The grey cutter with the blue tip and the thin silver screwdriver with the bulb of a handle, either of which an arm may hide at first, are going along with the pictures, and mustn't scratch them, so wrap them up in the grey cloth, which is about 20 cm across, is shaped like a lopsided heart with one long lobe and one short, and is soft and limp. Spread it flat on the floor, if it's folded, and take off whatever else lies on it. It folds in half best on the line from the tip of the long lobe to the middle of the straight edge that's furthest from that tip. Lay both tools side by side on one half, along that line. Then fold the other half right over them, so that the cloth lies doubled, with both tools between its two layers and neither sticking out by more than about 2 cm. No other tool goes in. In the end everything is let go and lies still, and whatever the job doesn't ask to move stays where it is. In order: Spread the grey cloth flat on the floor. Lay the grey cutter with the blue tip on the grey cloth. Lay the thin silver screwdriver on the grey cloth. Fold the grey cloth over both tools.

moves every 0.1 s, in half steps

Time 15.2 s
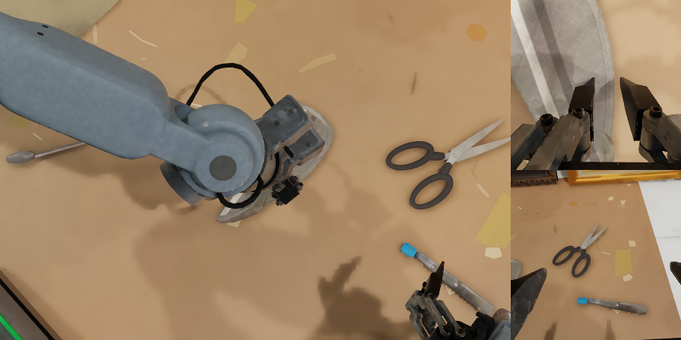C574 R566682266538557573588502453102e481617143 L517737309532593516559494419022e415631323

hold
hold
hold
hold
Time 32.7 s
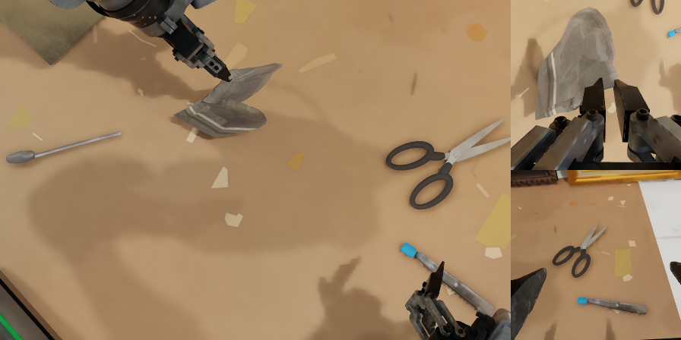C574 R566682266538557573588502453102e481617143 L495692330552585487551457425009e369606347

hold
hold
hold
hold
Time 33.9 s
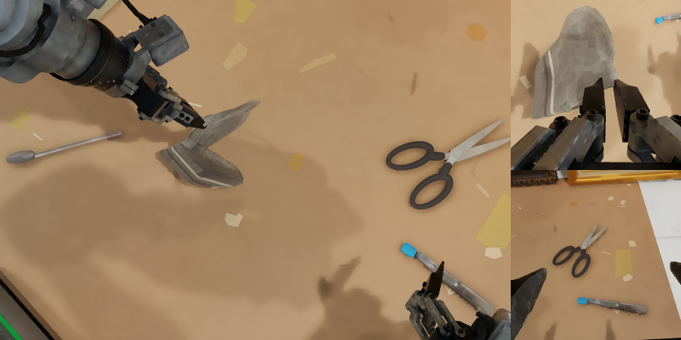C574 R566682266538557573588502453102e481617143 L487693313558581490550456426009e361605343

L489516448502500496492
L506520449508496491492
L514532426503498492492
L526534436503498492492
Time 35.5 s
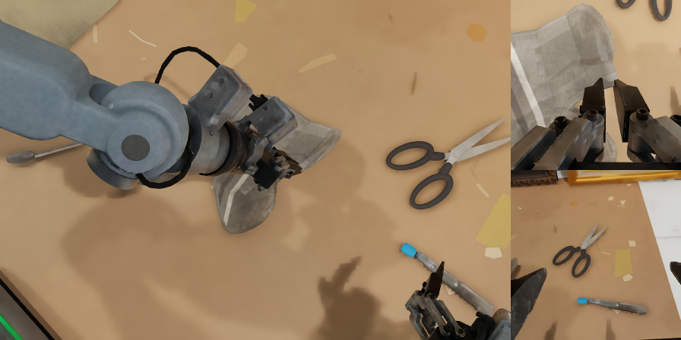C574 R566682266538557573588502453102e481617143 L519720309558581511556471423009e394631326

L523546535502506511492e543506491
L519546531501508513492e540502494
L509530525501502507492
L507524523503502506492
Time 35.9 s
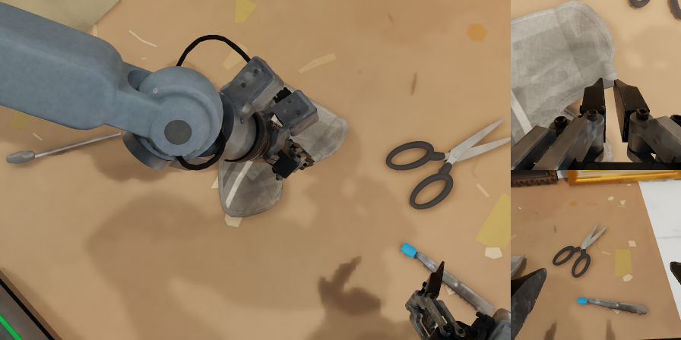C574 R566682266538557573588502453102e481617143 L523727314553584509554475420009e401631325

L506528516501506507492
L509526519501506507492
L503520516501504507492
L501516513
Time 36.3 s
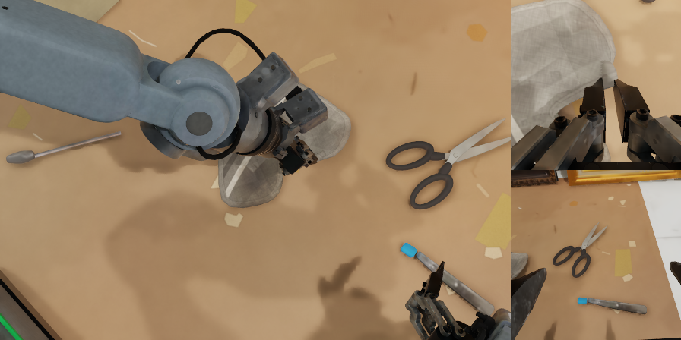C574 R566682266538557573588502453102e481617143 L525731316550586507552477418009e406631326

L504516510500502503492
L502518511501502504492
L502516511501502504492
L501514510501504504492e521490511
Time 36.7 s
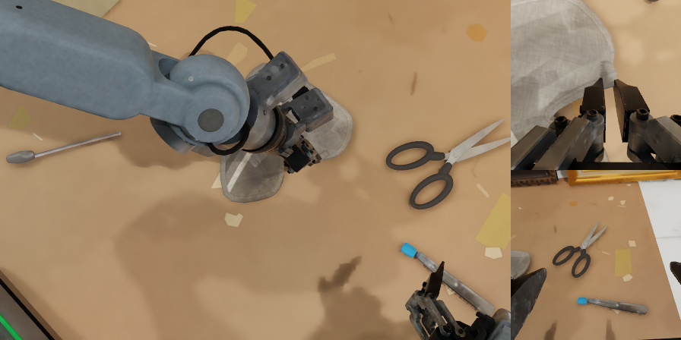C574 R566682266538557573588502453102e481617143 L526734317549587506551477417009e409630326

L499514511e520488514
L501508510
L498506504
L497504503
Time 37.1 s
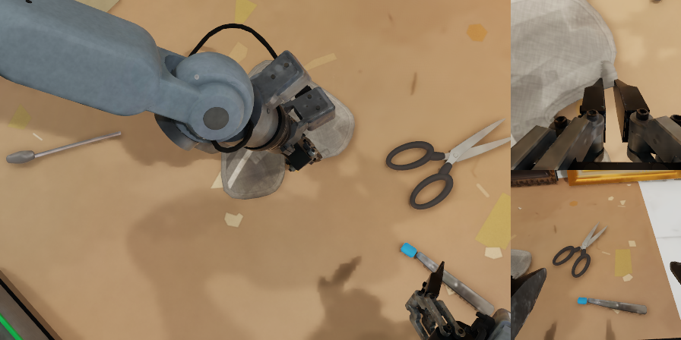C574 R566682266538557573588502453102e481617143 L527735318548588506550478416009e411629327

L497502503
L497502503
L497502503
L497502503
L497502503
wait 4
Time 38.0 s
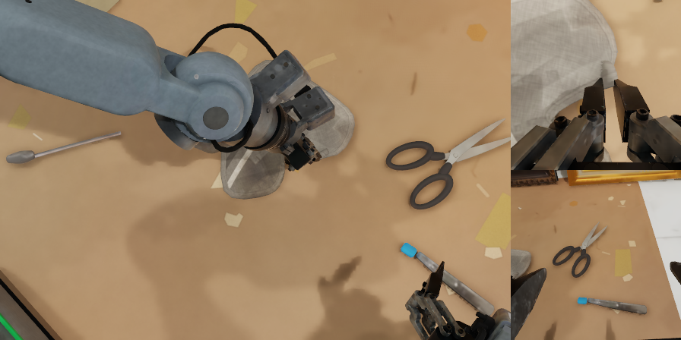C574 R566682266538557573588502453102e481617143 L527735318548588506551478416009e411629327

hold
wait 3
L500500500499500501516
L500500500499500501516
L504498502500500500513
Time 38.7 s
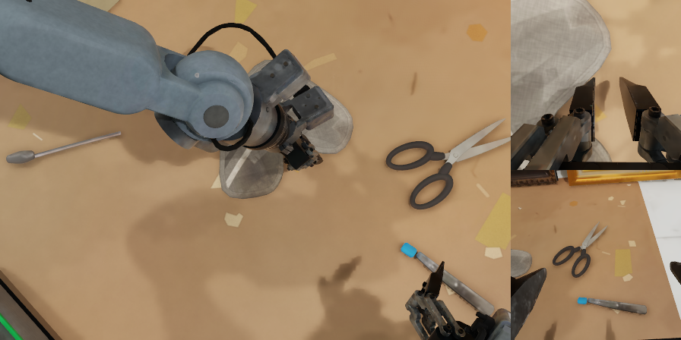C574 R566682266538557573588502453102e481617143 L526736318547588506551479417022e411629327

L503498500
hold
hold
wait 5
R501514501493490498460 L501478499
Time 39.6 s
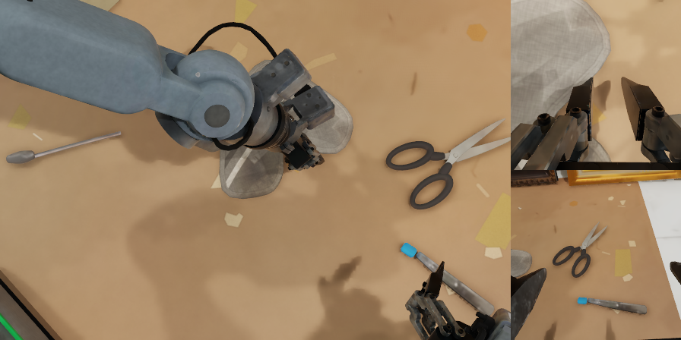C574 R565683266537557573589501454097e483617143 L526735318547588506551479417024e411628328

R505526503486478496460 L501456499
R511530503485476495460 L486440499500504506519
R511530503486478496468 L467438500498508513519
R507526505487480498480 L469442501499508511512
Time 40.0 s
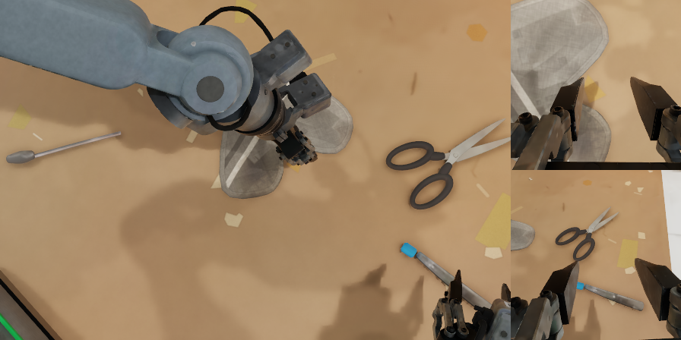C574 R566688267526564572595495470046e494614144 L521725318541591504550482415040e407626333

R511522503489482497490 L457464500501508510500e483468542
R508524503489482497500 L439488498498506510500e476466545
R508524503486482496500 L426500504502508511500
R507514502492488497500 L450500501501506507500
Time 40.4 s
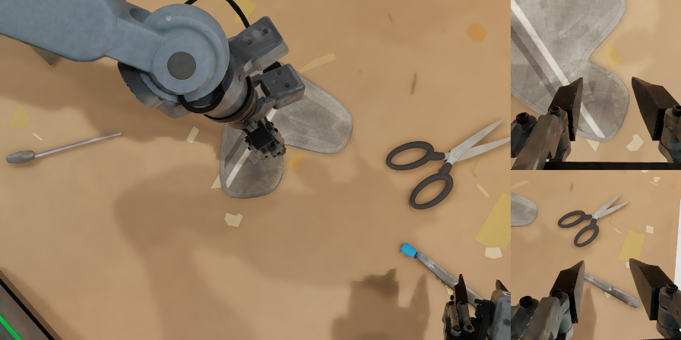C574 R567693267519569570598491483040e503612146 L510722319534594502547485413042e402620340

R508514503493488498500 L454498493498504507500
R504524502489484497500 L435500496498504510500e478468533
R511522503488482495500 L421504498499506511500e476460540
R507514505493488498500 L450500504502506509500
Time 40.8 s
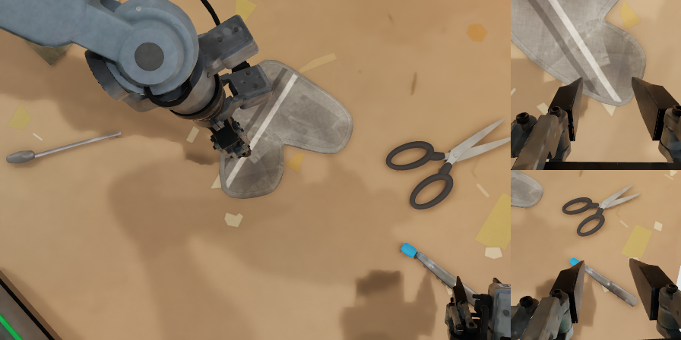C574 R567697268512574566599488495040e509611149 L498722318528596500545487412042e397615345

R511514503493488498500 L453498499501506507500
R507522502489482497500 L438498496500506508500
R511522503488482495500 L421502501499506511500e477462531
R508514503493488498500 L447502494500504508500e497462530
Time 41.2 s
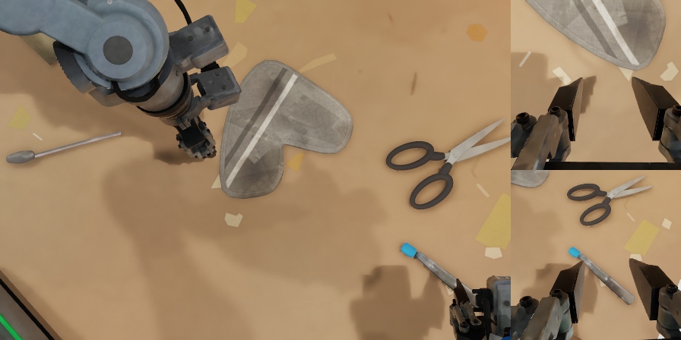C574 R568701268506578562599487507040e515611153 L486722318522598499543489410042e393610349

R508514503493488498500 L452500500501506507500
R508520500489484497500 L438500502500506508500
R510520505489482497500 L421502501498506513500
R510514505492488497500 L448500496500504508500e496470520
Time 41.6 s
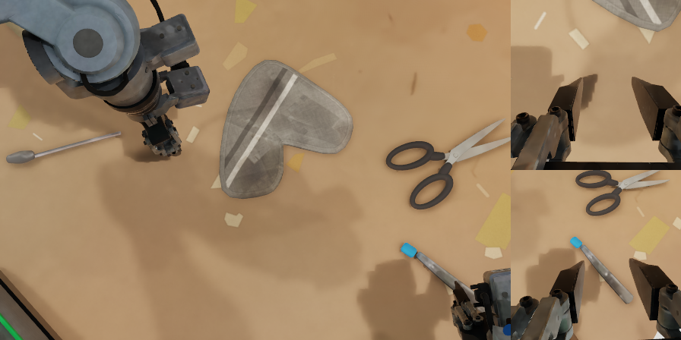C574 R569705268501582557597486519040e520611157 L474722318515599498541492409042e389605352

R510514505492488497500 L452500497500504508500e500466521
R505520503490482498500 L438500502501506510500
R508522506487482498500 L422502503499506511500
R510514505493490498500 L446502497498506507500
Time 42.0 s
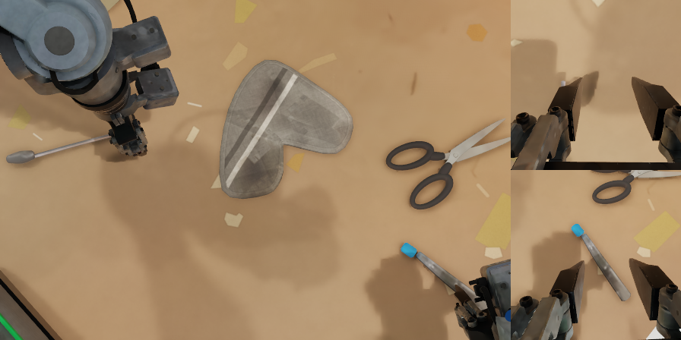C574 R570709269497586550594486531040e524611163 L462722319508600497538494408042e386600355

R507512507493488498500 L449502497498504507500e501470516
R506522500489484497500 L435504496499504511500e500466518
R509522508489482497500 L423506504501508513500
R507514505493488498500 L449504500500506508500
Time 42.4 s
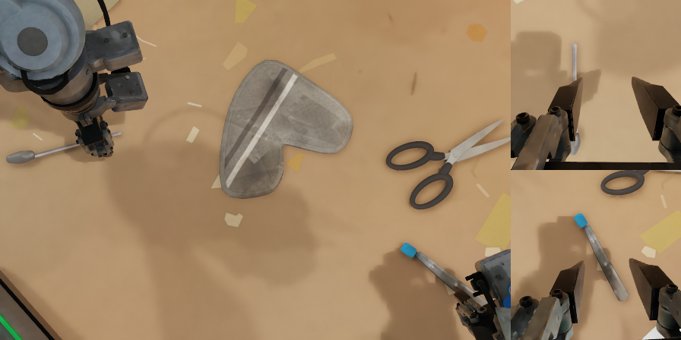C574 R571713269493590543590487542040e528612169 L450723319501600496535496406042e385595358

R508512506493488498500 L448506498498504507500
R507520502489484497500 L436508498500504508500e499474511
R508522506489482497500 L419512500501504513500e501472513
R507514505493488498500 L449506500500506508500
